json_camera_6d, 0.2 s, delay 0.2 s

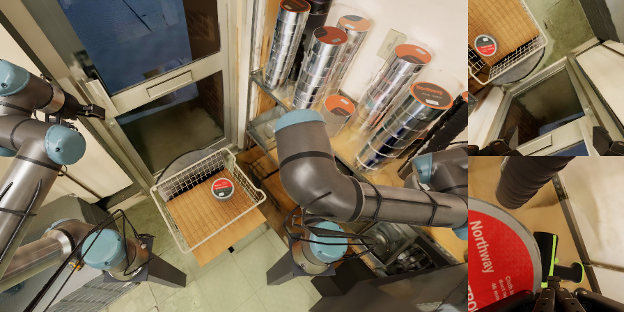R 761 105 757, 52 40 75, 84 -38 -38, 0. L -481 -129 773, -3 10 99, -100 1 -3, 88. Camera 889, 0 -54 -84
{"right": {"position": [0.761, 0.105, 0.757], "rotation": [-0.133, -0.832, 0.539, 0.843, -0.381, -0.380], "gripper": 0.000}, "left": {"position": [-0.481, -0.129, 0.773], "rotation": [0.014, 0.995, -0.097, -0.999, 0.011, -0.031], "gripper": 0.088}}

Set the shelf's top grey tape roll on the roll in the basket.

{"right": {"position": [0.735, 0.095, 0.747], "rotation": [-0.133, -0.832, 0.538, 0.844, -0.380, -0.379], "gripper": 0.000}, "left": {"position": [-0.481, -0.129, 0.773], "rotation": [0.014, 0.995, -0.097, -0.999, 0.011, -0.031], "gripper": 0.088}}
